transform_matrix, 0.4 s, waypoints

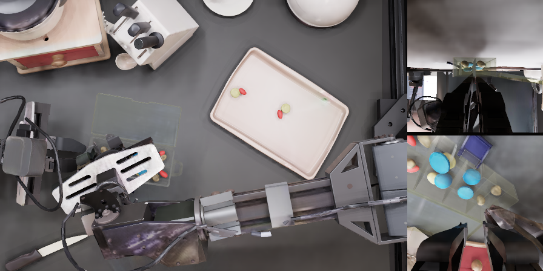R 12 98 51, 39 15 -91, -44 90 -4, 18. L -5 114 37, -9 -90 -43, 99 -10 0, 0. Camera -2 19 702, 4 -12 -99, -1 -99 12
right matrix: -0.811 -0.436 0.390 0.012 -0.412 0.899 0.147 0.098 -0.415 -0.041 -0.909 0.051; gripper: 0.018
left matrix: 0.042 0.995 -0.092 -0.005 0.432 -0.101 -0.896 0.114 -0.901 -0.002 -0.434 0.037; gripper: 0.000

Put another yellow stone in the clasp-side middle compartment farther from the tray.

right matrix: -0.852 -0.395 0.343 0.007 -0.366 0.919 0.149 0.043 -0.374 0.001 -0.927 0.068; gripper: 0.020
left matrix: 0.033 0.996 -0.087 -0.003 0.469 -0.092 -0.878 0.123 -0.883 -0.012 -0.470 0.027
